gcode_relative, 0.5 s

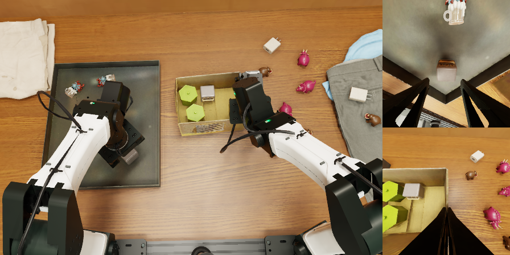R 386 -117 90, 66 2 -75, 4 -100 1, 4. L 258 206 67, -1 -2 -100, 69 -72 1, 60. Camera 17 29 898, 34 0 -94, -2 -100 -1

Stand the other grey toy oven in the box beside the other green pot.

T1 G91 G1 X0.0 Y0.0 Z0.0 A0.0 B0.0 C0.0 S0.0
T2 G91 G1 X4.3 Y-0.4 Z-15.4 A-0.2 B-0.1 C0.7 S59.3
